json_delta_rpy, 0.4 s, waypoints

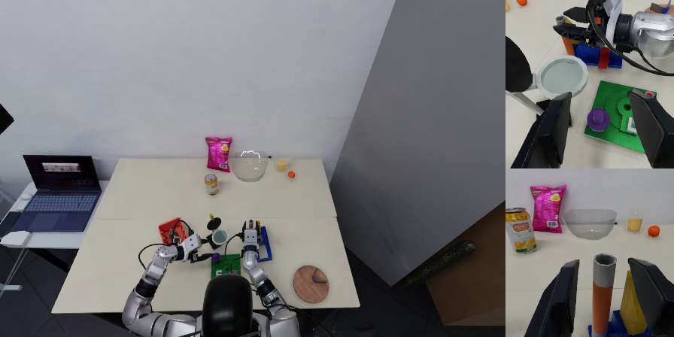R 418 -56 120, 100 -2 0, -2 -100 1, 41. L 287 105 173, 34 -81 -48, -94 -34 -7, 48. Camera -107 -39 1089, 65 -2 -76, -2 -100 2

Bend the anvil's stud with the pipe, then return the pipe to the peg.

{"right": {"position": {"x": 0.8, "y": -0.7, "z": -1.3}, "rotation": {"roll": 0.2, "pitch": 0.2, "yaw": -0.1}, "grip": 0.00}, "left": {"position": {"x": -0.1, "y": -0.1, "z": 0.2}, "grip": 0.59}}
